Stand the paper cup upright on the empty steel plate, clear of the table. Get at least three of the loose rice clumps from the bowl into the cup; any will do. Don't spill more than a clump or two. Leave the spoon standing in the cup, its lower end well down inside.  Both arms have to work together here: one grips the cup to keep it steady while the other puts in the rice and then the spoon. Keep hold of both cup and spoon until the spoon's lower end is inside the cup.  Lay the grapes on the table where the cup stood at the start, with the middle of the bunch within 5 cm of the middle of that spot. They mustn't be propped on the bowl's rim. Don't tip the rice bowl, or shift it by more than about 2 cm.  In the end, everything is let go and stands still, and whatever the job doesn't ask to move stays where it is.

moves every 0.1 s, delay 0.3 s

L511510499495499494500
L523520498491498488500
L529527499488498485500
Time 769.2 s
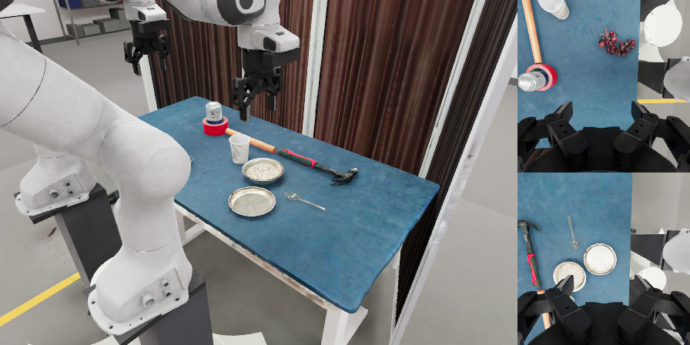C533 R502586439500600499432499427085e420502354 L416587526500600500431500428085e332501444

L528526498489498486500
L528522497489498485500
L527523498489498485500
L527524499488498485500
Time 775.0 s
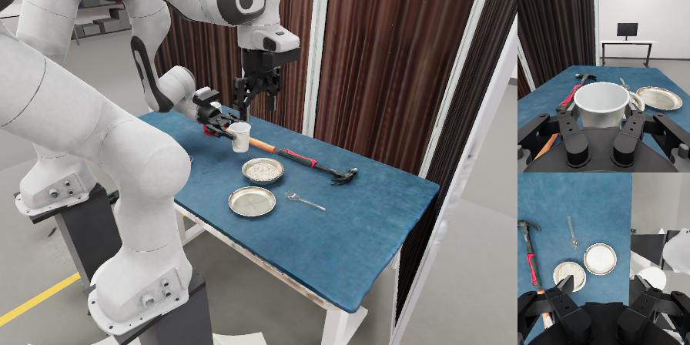C533 R502586439500600499432499427085e420502354 L488633511582522447445500416063e403514497

hold
hold
hold
L502501486
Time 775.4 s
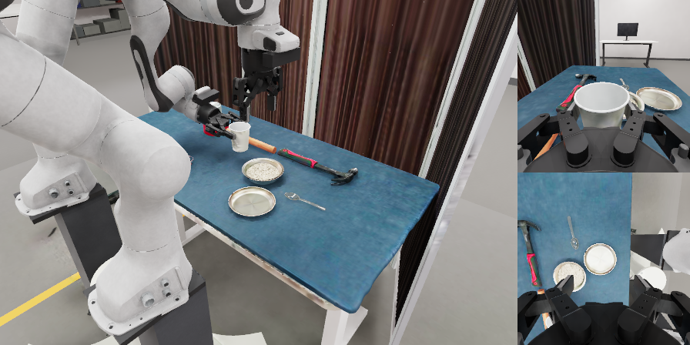C533 R502586439500600499432499427085e420502354 L487633510582523447445500416063e402513496

L504501473500499500490
L506500464500497500490
L505499466500497500490
L504499469
L505500470501498500490
R501511510500497500500 L505500468
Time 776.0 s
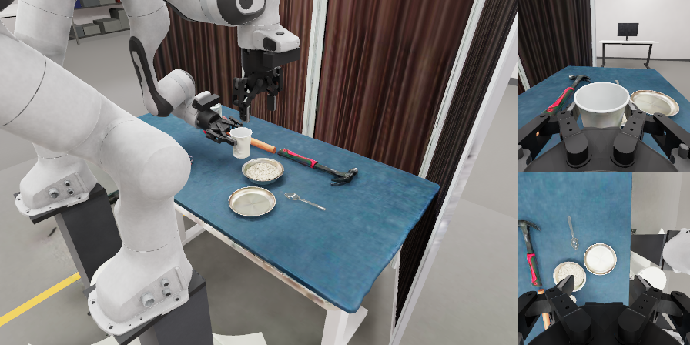C533 R502586439500600499432499427085e420502354 L489633499582522448446499416063e402512493

R501522519500494500500 L505499467500497500490
R502530526500493500500 L504499469
R503528525500494500500 L504500469500497500490
R503524523501494500500 L505499468
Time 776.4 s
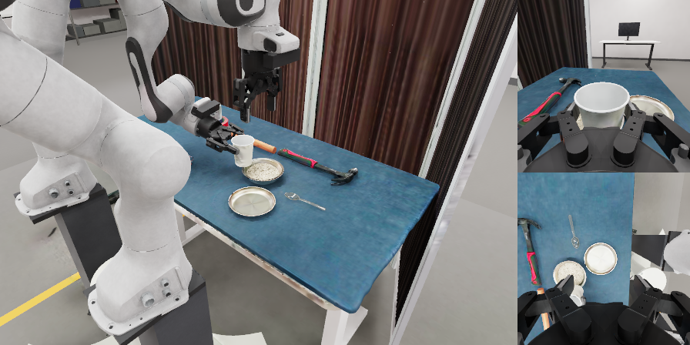C533 R502588441500600499434500425085e422501355 L491633486583522449448500415063e402510488

R502525523500493501500 L505499467501498500490
R502526524500493500500 L505500469
R503525525500494500500 L505500470500497500490
R502525525501493500500 L505502469
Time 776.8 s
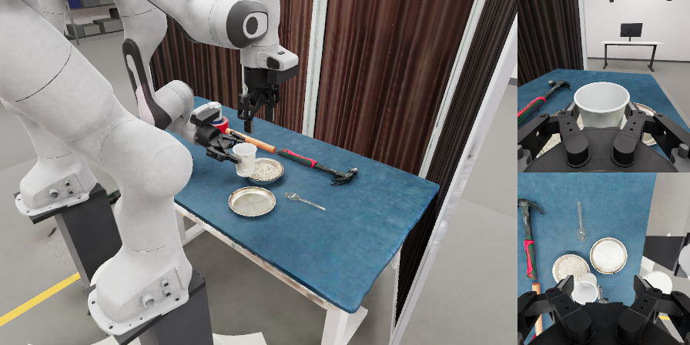C533 R503600451500600499442500418085e431496364 L493633472585522451450500413063e402508483

R502525523500493501500 L504505468501498501490
R503526524500494500500 L504510471501498501490
R503526525500494500500 L505513473
R503526525501493500500 L505520476500498500490
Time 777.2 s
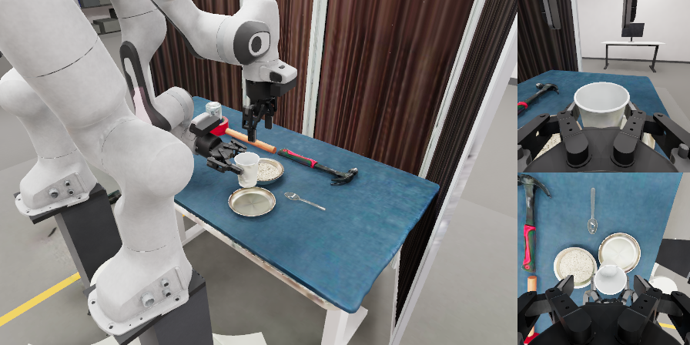C533 R504611461500600499451500413085e441494376 L495634459586522453452500412063e403508478

R503526523500493500500 L505523479
R503526523500493500500 L503519489
R502526523500493500500 L502513497
R502528519500494500500 L501504503
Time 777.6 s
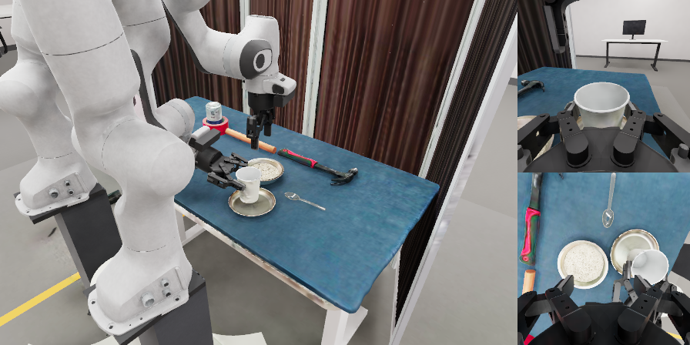C533 R504622471500600500460500408085e450494388 L496640448586523455454500411063e407511474

R503531515500494500500 L500503502
R502530511500494500500 L499502501
R502526510500495500500 L499502501
R501519507500496500500 L499502501
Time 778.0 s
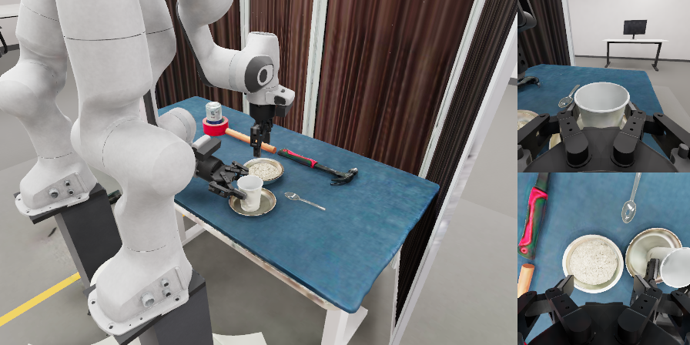C533 R505633479500600500469499405085e458497401 L497644446587523456455500411063e412515474

R501510505 L499502501
R501509503500498500500 L499502501e501502507
R501509504500497500500 L499502501e501502507
R501511504 L500502501
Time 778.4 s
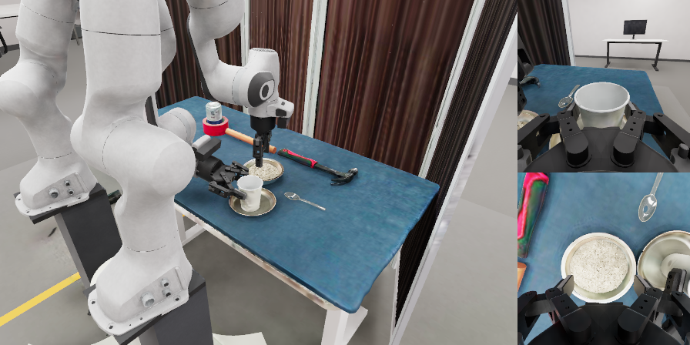C533 R505643482500600499475499403085e464500409 L497644446587523456455500411063e412515474

R501510504501498500500 L500502500
R501507503 L500502499
R500507502500499500500 L500502499
R500508502500498500500 L500502499
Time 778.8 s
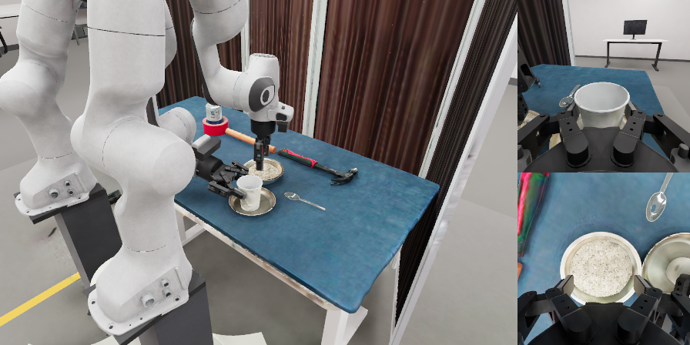C533 R505646483499600500478500402085e466502412 L497644446587522456455500411063e412515476

R501508503 L500502499
R501505502 L500502499
R501502501 L500502499
L500502499
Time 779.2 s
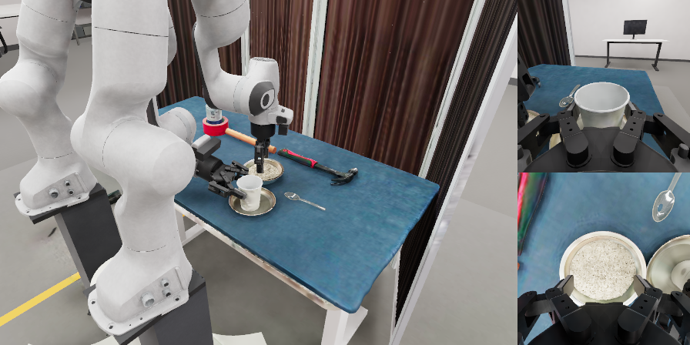C533 R505649484500600500481500402085e467503414 L497644446587523456455500411063e412515476

L500502499
L500502499
L500502499
L500502499
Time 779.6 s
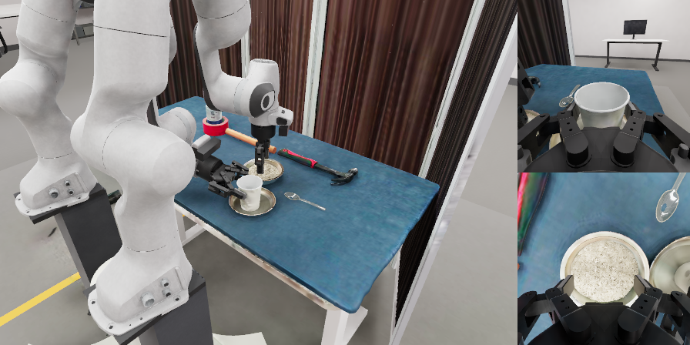C533 R506650484500600500481500402085e468504415 L497644446587523456455500411063e412515476

L500502499
R500503500 L500502499
R500506500 L500502499
R500507500 L500502499
R500507500500500500493 L500502499
R501506500500500500493 L500502499
R501506501 L500502499
R501506501 L500502499
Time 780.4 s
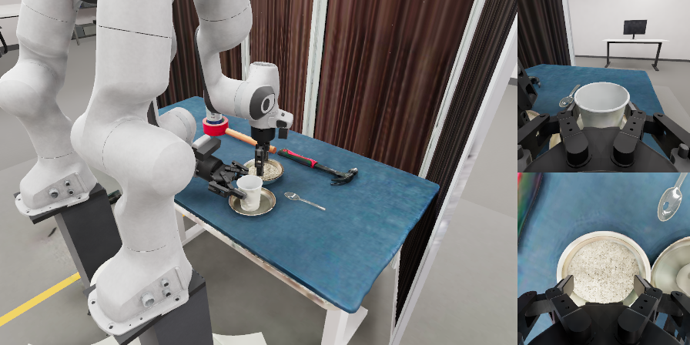C533 R505652484499600500481500402084e469505416 L497644446587523456455500411063e412515476

R500507500 L500502499
R501506500 L500502499
R501505500 L500502499
R501503500 L500502499
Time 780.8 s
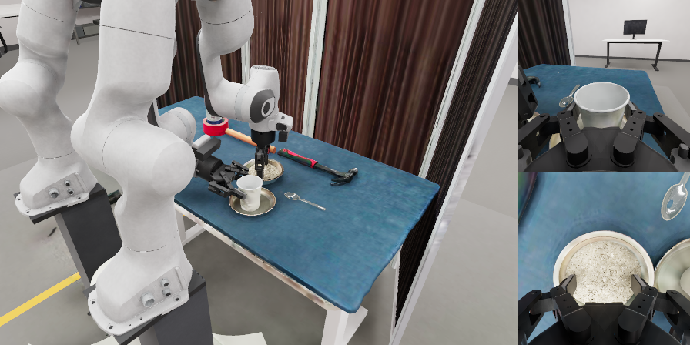C533 R505655484499600500481500402078e470506417 L497644446587523456455500411063e412515476

R501503500 L500502499
R501504501 L500502499
R501504501 L500502499
R500500500 L500502499
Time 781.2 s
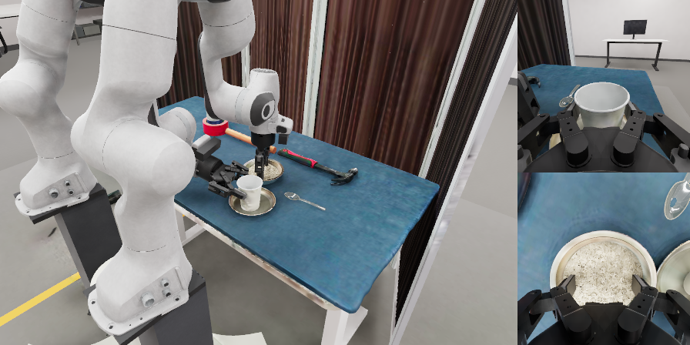C533 R505656484499600500481500402078e471507419 L497644446587523456455500411063e412515476

L500502499
L500502499
L500502499
R500498500 L500502499
R500496500 L500502499
R500494500500500500488 L500502499
R500494499500500500488 L500502499
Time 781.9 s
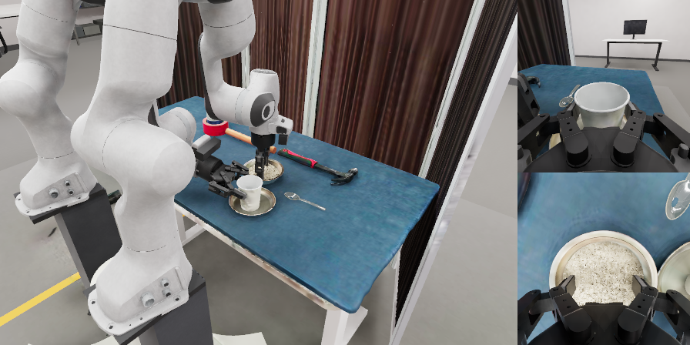C533 R506657484499600500481500402078e471507419 L497644446587523456455500411063e412515476

R499495499500500500478 L500502499
R499496499500500500486 L500502499
R499496499500500500472 L500502499
R500496499500500501482 L500502499
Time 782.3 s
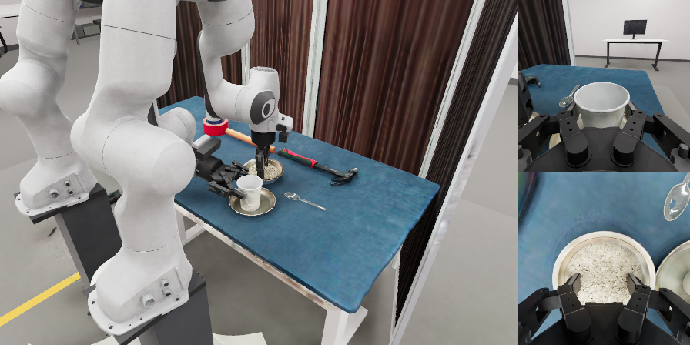C533 R506655484500600500481500402065e470506418 L497644446587523456455500411063e412515476

R500498499500500501466 L500502499
R500499500500500500474 L500502499
R499499501500500500466 L500502499
R499499500500500500475 L500502499
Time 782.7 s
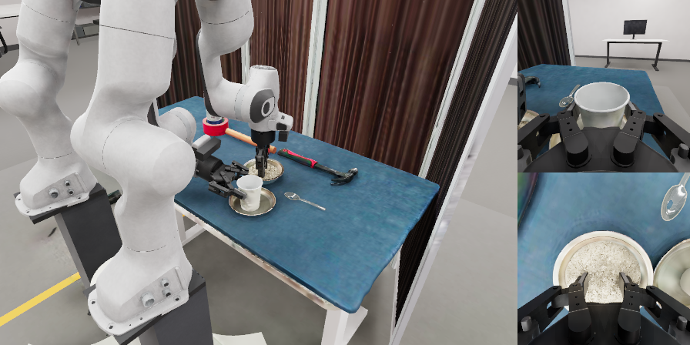C533 R506654484499600500481500402039e469506417 L497644446587523456455500411063e412515476

R500499500500500500475 L500502499
R501498500500500500475 L500502499
R500476500 L500502499
R500454500 L500502499
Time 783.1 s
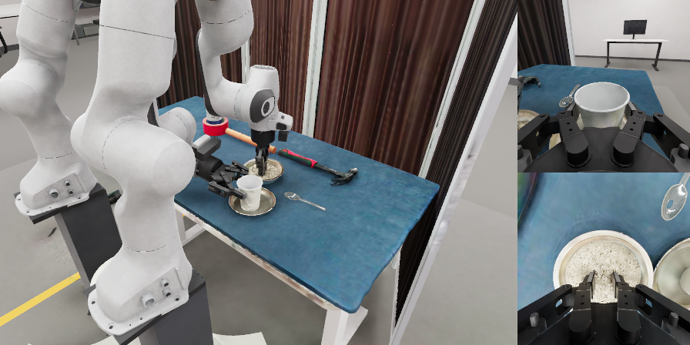C533 R505654484499600500481500402025e469505416 L497644446587523456455500411063e412515476

R499461498 L500502499
R498488497 L500502499
R499510499 L500502499
R501505502 L500502499
R501496501 L500502499
